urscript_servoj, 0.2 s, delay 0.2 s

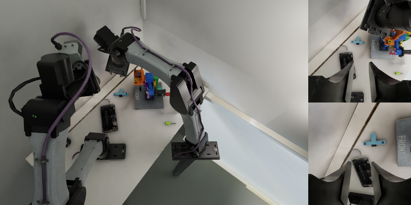R joints 50 111 107 -58 13 59, 307 141 178, 46 20 -87, -15 -94 -29, 35. L joints -5 39 76 -68 0 -12, 165 183 326, 85 -8 -51, 1 -98 17, 26. Camera -192 -8 837, 47 -2 -88, -2 -100 1
servoj([0.8642, 1.9459, 1.8751, -1.0207, 0.2221, 1.0344]) # right
rq_move(153) # right
servoj([-0.0910, 0.6851, 1.3271, -1.1832, 0.0032, -0.2020]) # left
rq_move(178) # left

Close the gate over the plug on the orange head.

servoj([0.9109, 2.0334, 1.7409, -0.8586, 0.3676, 0.9236]) # right
rq_move(150) # right
servoj([-0.0906, 0.6831, 1.3271, -1.1861, 0.0085, -0.1949]) # left
rq_move(177) # left
